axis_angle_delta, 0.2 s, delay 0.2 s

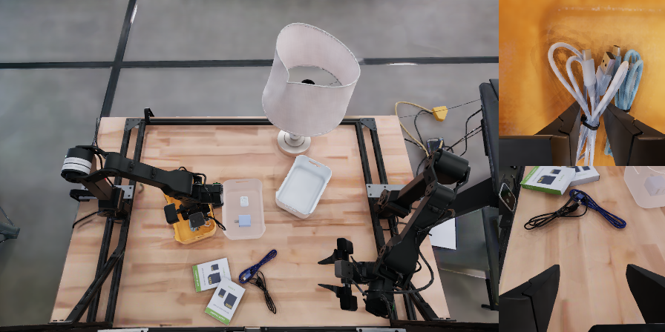R -219 -204 103, 5 77 -64, 100 -8 -2, 55. L -12 183 27, -5 -4 -100, -34 94 -2, 18. Camera -313 4 1036, 43 0 -90, 0 -100 0

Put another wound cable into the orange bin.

right position: 0.0 0.0 0.0; gripper: 5.6
left position: 0.0 0.0 1.3; rotation: -0.95 0.05 0.30 0.1; gripper: 3.5
